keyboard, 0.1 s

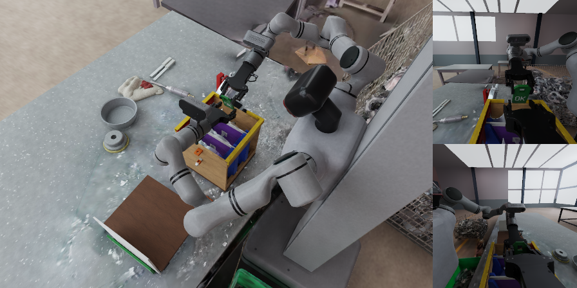R 42 745 693, -55 35 -76, -81 0 59, 41. L 35 793 681, 55 32 77, 82 -1 -57, 57. Camera 1090, 0 83 56, 100 0 0

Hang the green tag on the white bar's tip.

R> x41 L> d1 f1 w2
